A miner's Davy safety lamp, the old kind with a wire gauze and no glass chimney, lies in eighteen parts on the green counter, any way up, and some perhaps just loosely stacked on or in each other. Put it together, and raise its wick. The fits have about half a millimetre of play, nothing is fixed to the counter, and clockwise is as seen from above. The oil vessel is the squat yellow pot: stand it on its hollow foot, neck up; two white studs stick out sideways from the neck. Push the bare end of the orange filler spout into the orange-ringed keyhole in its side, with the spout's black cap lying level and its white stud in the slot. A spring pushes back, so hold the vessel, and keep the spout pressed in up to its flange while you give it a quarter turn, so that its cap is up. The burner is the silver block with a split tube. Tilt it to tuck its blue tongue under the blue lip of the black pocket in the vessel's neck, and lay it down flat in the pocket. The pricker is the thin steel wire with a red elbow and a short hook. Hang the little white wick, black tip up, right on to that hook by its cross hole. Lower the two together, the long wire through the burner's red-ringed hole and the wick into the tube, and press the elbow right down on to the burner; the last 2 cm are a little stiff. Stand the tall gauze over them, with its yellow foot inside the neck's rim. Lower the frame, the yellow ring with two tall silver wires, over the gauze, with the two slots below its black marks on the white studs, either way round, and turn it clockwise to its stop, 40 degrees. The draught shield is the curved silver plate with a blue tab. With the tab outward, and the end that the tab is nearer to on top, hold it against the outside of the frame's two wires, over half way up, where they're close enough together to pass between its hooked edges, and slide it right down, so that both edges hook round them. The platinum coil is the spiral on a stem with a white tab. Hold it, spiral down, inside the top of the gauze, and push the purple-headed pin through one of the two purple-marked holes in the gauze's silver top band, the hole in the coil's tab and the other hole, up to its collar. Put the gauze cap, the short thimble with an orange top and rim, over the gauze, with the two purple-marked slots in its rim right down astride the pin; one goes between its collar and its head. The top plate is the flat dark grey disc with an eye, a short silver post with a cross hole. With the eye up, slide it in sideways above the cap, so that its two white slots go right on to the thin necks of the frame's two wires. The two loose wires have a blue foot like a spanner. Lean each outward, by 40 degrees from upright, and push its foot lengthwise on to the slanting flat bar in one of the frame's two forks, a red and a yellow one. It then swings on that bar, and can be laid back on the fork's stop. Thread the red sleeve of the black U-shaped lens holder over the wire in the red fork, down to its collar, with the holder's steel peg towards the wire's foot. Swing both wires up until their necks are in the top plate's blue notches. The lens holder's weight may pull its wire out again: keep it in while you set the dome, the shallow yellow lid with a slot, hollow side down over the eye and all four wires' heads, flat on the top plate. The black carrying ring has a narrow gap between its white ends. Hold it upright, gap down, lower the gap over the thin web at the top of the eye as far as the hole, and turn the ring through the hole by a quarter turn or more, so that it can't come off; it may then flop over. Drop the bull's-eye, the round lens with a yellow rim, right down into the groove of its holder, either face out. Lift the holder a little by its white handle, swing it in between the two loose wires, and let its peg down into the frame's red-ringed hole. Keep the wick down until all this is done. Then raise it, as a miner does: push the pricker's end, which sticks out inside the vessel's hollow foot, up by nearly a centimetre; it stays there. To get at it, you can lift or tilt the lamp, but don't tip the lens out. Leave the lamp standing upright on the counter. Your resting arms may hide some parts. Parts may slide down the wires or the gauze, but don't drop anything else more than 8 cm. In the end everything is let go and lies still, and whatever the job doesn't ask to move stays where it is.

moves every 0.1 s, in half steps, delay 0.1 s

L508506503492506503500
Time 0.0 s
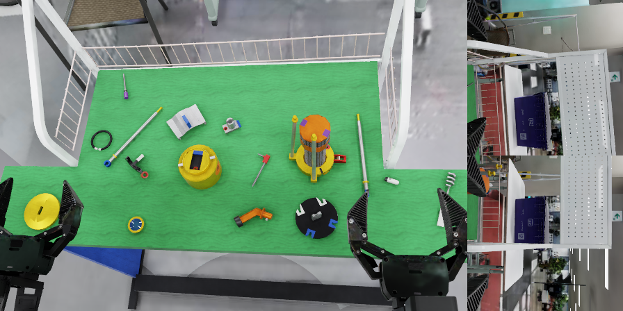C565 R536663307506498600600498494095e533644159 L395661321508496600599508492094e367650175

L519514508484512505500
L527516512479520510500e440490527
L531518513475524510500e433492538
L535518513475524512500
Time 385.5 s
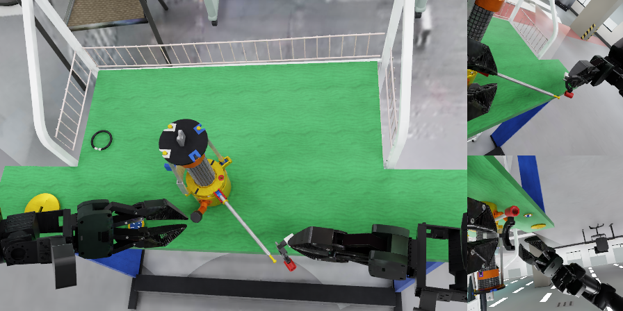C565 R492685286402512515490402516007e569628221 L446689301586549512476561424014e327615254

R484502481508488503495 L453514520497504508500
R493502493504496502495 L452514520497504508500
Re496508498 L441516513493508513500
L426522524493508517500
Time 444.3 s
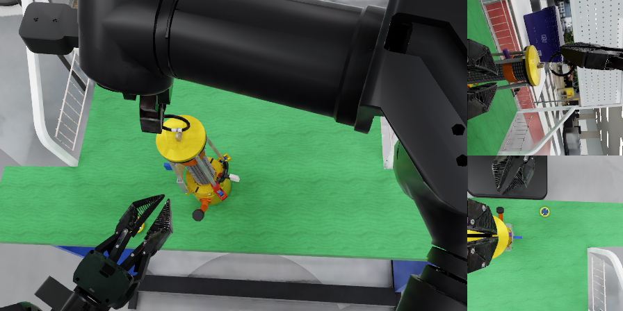C565 R449645325472596501508501600005e526572276 L447668305553512584584510446011e333642223

L486498501491496491500
L486500501491496491500
Re498490496 L484498501493496491500
Re498490496 L490500501496496494500
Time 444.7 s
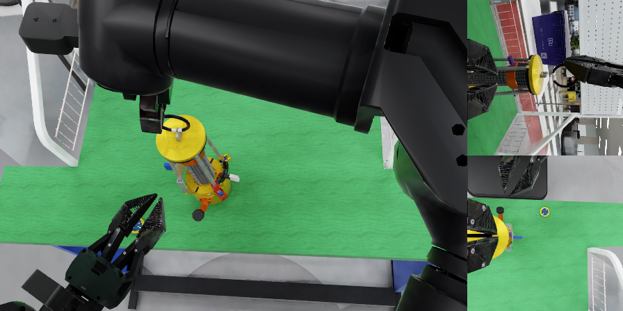C565 R449645325472596501508502600005e526572276 L444667305551513585586500448011e331641222

R502498506 L496502500
R500498504
hold
hold
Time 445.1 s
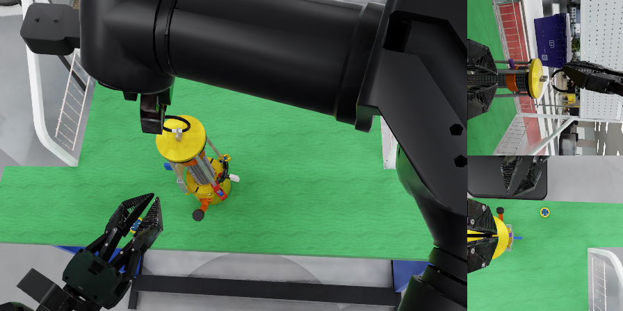C565 R449645325472596501509502600005e525571276 L444667305551514585586500449011e331641222

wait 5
R498502502498502498497
R496504502
R498504502498504496497
R500504502
R498504502498502498497
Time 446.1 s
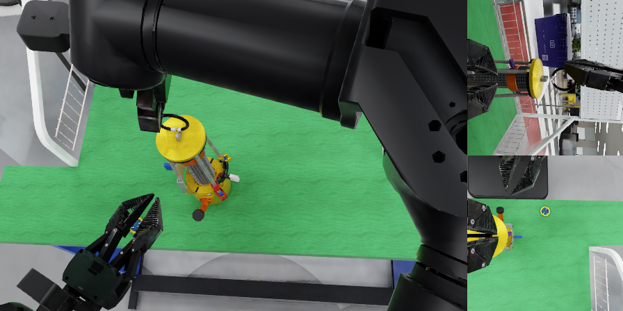C565 R448645326474597500510503599005e523571276 L444667305551514585586500449011e331641222

R500506502
R500510500
R502508500
R502506498
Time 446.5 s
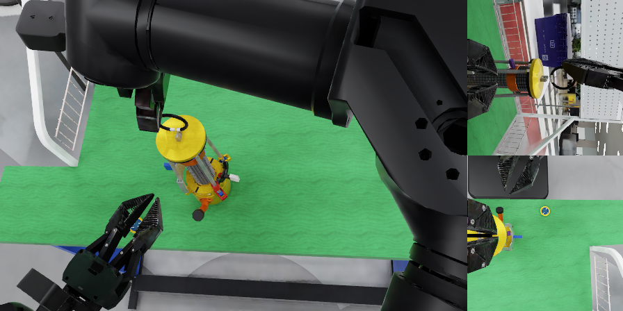C565 R448646326474597500511503599005e523571277 L444667305551514585586500449011e331641222

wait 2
R502504500
R502508500
R500508500
R500508500
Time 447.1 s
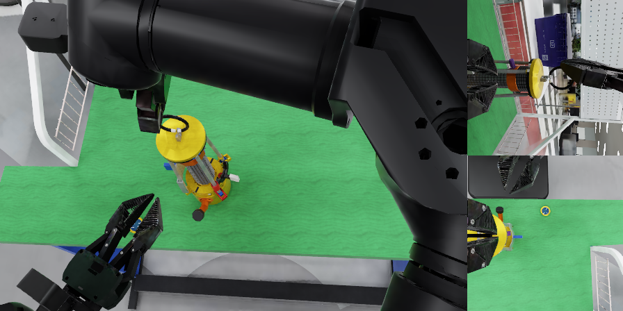C565 R448647326474597500511503599005e523571277 L444667305551514585586500449011e331641222

R500508500
R502508500
R500508498
R500508500
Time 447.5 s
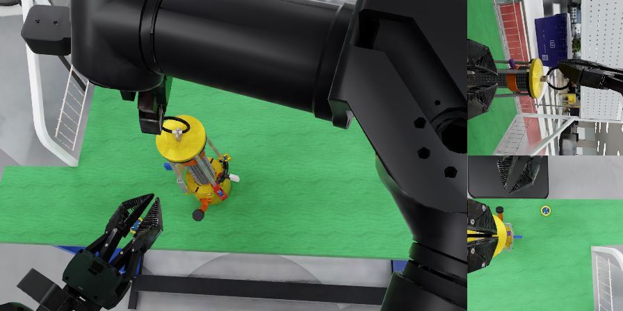C565 R448648326474597500511503599005e523572277 L444667305551514585586500449011e331641222

R500510500
R500510500
R500508500
R500504498
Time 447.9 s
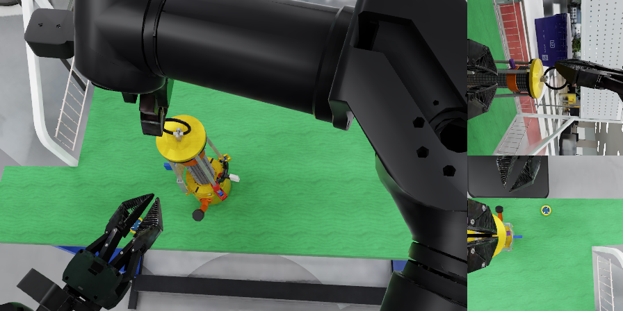C565 R448650326474597500511503599005e523573277 L444667305551514585586500449011e331641222

hold
hold
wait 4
R500498502500502504496
R500498502502504506496
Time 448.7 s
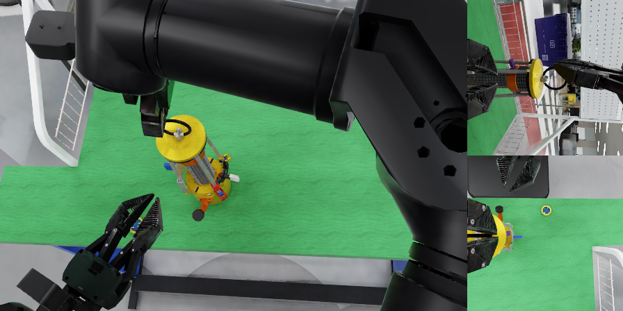C565 R448650326474596500511503599005e524574277 L444667305551514585586500449011e331641222

R500496502503504508496
R498496498501502510497
R500496500501500512496
R498496500503498512496
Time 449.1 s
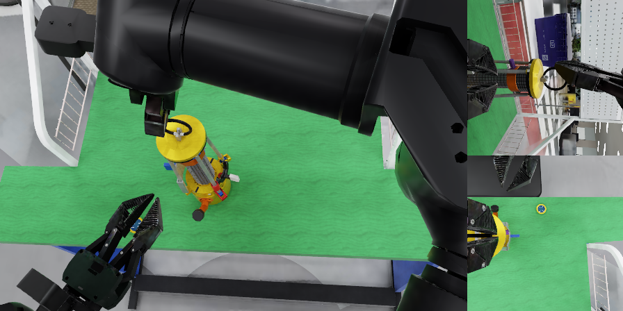C565 R449649327466594502513503599005e529576276 L444667305551514585586500449011e331641222

R498496500503500512496
R498496498501500512497
R498496498501500514496
R498496500501500514496
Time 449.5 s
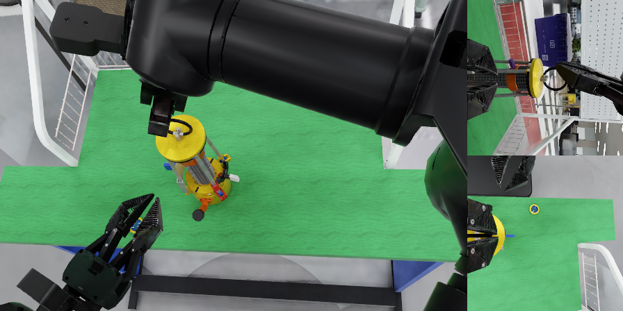C565 R449649327458591503513503599005e536579274 L444667305551514585586500449011e331641222

R500494500501500516496
R498494498503500518496
R500494498504500522496
R500494498504500524496
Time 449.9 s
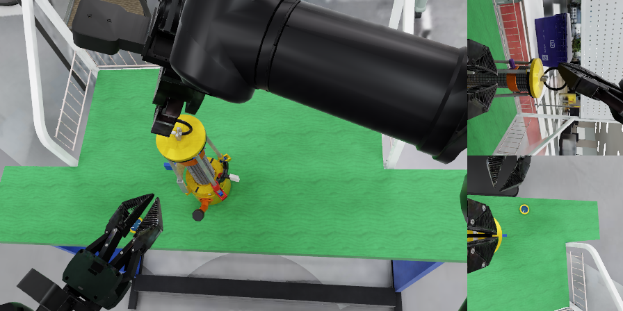C565 R449648326447585505513502599005e543584271 L444667305551514585586500449011e331641222

R502494500502500526496
R500492498502500528496
R502492498504500530496
R504492500505500532496
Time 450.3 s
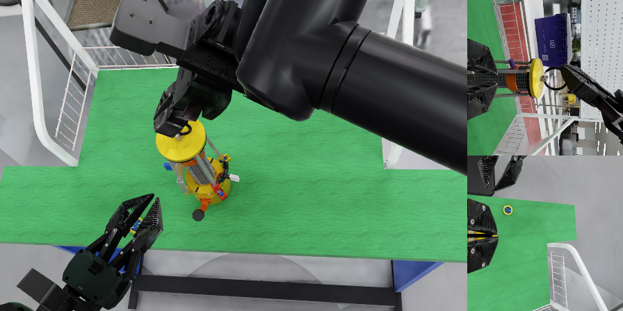C565 R449646326429570507513502599005e554593263 L444667305551514585586500449011e331641222

R504492500505502536496
R504492498505502538496
R506492498505500538496
R506492498505500538496
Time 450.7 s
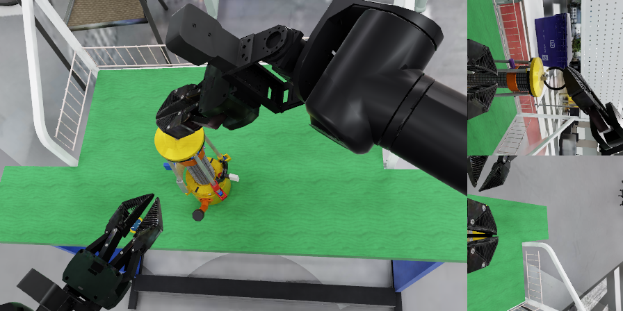C565 R450645326415551510513502599005e560601256 L444667305551514585586500449011e331641222

R508494501503502534496
R508496501502500530496e510548473
R504496502503500516496e503532486
hold
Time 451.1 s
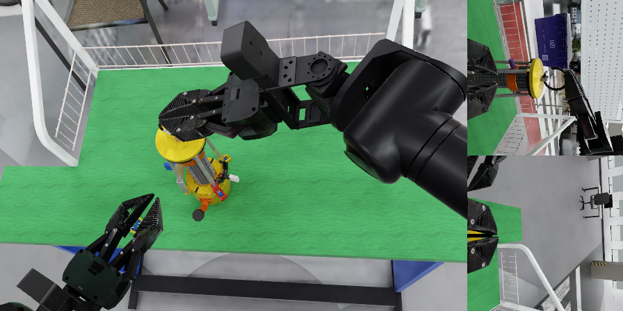C565 R451644326406534511513503599005e563609250 L444667305551514585586500449011e331641222

hold
hold
hold
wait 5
R502500500503498508496
